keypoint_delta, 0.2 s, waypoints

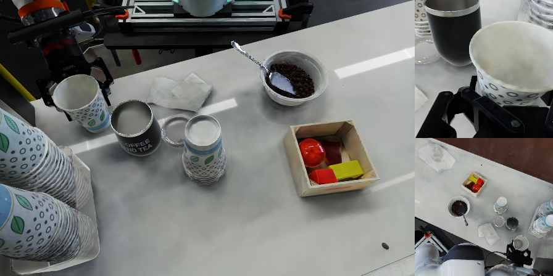R -260 485 312, 40 50 -77, -89 0 -46, 77. Camera 532, -1 89 46, 100 2 0

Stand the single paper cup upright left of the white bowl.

R501500501504499500495499498
